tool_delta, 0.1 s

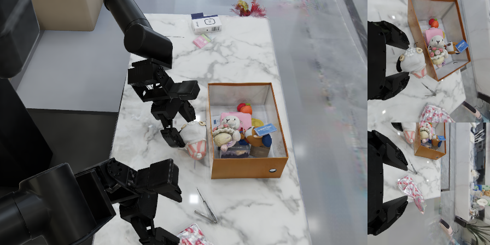R -4 723 269, 62 78 -3, -5 0 -100, 82. L 14 835 577, 47 87 -16, -34 1 -94, 71. Camera 911, 0 80 60, 100 0 0

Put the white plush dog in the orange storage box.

R500500500500500500501 L508502476499500499484
